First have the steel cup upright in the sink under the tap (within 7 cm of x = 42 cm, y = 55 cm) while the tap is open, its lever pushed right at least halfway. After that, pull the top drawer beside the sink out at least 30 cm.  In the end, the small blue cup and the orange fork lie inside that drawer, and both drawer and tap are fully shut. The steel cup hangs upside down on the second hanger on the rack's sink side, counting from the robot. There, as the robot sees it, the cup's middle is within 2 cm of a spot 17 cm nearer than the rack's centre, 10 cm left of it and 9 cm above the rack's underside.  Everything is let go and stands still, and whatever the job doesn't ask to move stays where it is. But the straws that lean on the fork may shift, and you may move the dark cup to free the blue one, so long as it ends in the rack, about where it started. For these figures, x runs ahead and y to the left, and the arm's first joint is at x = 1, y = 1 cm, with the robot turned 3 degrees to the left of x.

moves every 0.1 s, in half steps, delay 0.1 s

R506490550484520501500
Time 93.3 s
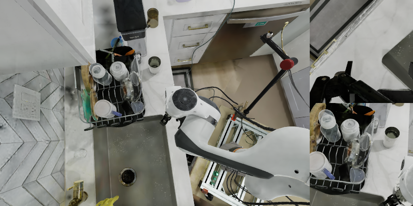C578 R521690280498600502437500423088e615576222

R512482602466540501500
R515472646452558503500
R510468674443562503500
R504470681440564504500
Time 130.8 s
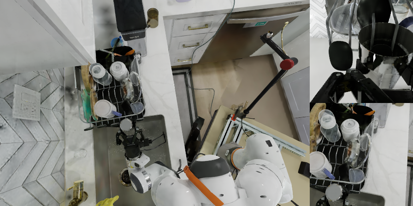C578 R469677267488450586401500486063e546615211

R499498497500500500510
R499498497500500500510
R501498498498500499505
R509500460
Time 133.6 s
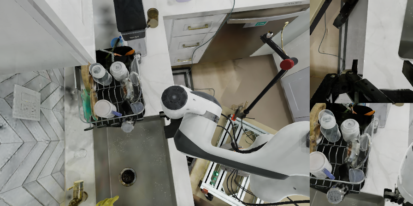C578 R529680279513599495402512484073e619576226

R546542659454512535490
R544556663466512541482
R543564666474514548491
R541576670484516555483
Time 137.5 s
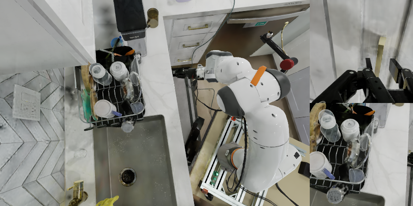C578 R528742357405528510471404494035e583621288

R495512520498504504465
R495510520498504504468
R495510520497504505477
R496510516498504504487
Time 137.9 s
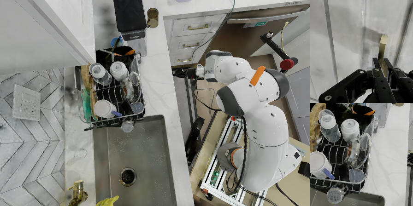C578 R528742358405528511471404494011e583622288

R496510516496504503490
R496510516496504503490
R496510516496504503490
R496510516
R496510516
R496510516
R496510516
R534510521
R572510527
R609510532
R641510536
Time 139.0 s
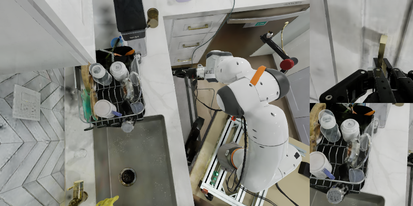C578 R531742358404527511473404495010e586622289

R664510539
R670510540
R629510533500502500529
R582510527501502498529
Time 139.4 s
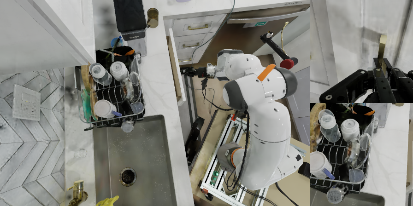C578 R548742361404526511473404496010e592624292

R538510519501500498528
R502506501500494500519
R488504492499492502510
R489502490499492502500
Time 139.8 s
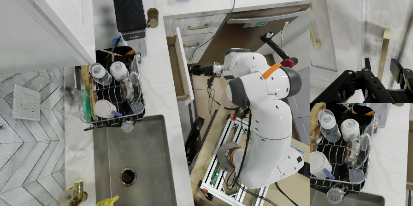C578 R557743365405527515472404496039e596625294

R494502490499494502500
R499500493
R503498495
R502496496
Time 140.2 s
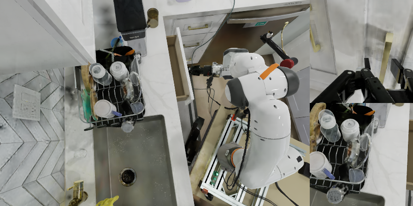C578 R556744364405527513472404496039e595626294

R504496497
R503496499
R531496504
R560496510
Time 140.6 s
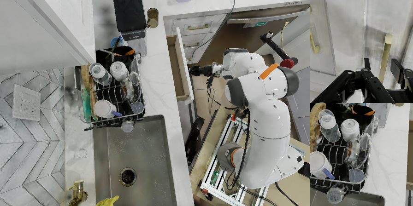C578 R556744363404526511473404496039e596626295

R570470503498498486510
R567446495496498471510
R537396476493494447526
R505354458491492428519
